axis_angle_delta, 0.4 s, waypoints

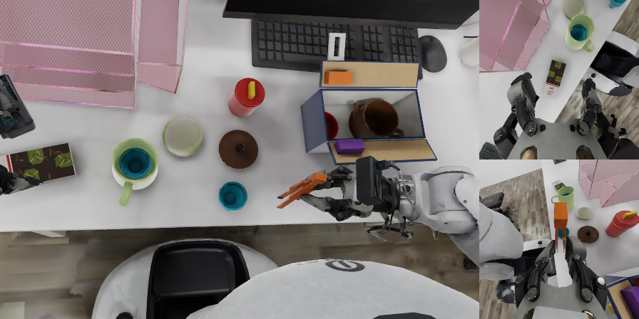R 245 -104 152, 12 93 -35, 97 -18 -15, 19. L 299 351 193, 29 -50 -82, -87 -50 0, 88. Camera 151 189 851, 20 -24 -95, -4 -97 24

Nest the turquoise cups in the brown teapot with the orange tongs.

right position: 1.8 1.2 0.8; rotation: -0.64 -0.45 0.62 9.5; gripper: 1.6
left position: 0.0 0.0 0.0; rotation: -0.29 -0.68 0.67 0.1; gripper: 8.8
